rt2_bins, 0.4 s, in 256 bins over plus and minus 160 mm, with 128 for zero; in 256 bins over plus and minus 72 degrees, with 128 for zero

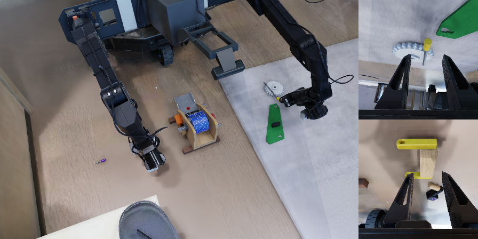R 288 -270 67, -34 1 -94, -4 -100 1, 38. L 313 404 67, -51 2 -86, 9 -99 -8, 38. Camera 806 -337 1129, -47 20 -86, 39 92 0

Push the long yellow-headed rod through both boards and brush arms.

0 121 128 105 128 128 128 152 116 128 109 133 127 128 183
